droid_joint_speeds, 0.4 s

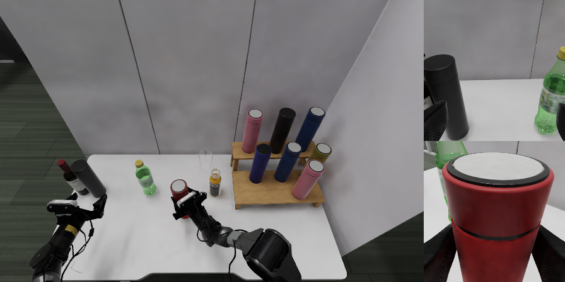R joints 50 115 -53 18 -41 -11, 370 61 161, 76 61 -23, 63 -77 1, 64. L joints 34 56 -23 73 -36 -59, 306 366 257, 96 -1 -30, -1 -100 -1, 97. Camera -48 -63 962, 66 0 -75, 1 -100 1

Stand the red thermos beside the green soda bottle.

[0.00, 0.01, -0.02, 0.00, 0.02, 0.00, 0.47, -0.01, 0.00, 0.01, -0.06, 0.00, 0.06, 0.00]
